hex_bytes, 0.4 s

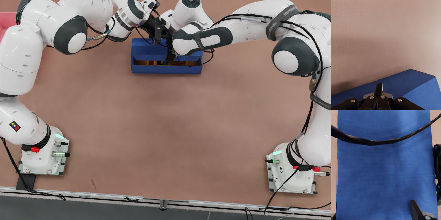R 28 1073 759, -22 97 7, 2 -7 100, 89. L 32 1105 865, 66 75 -5, 75 -66 1, 0. Camera 1166, 1 92 39, 100 -2 0

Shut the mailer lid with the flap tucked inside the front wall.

7F677183277E7F27E5000802801801800800800FFF
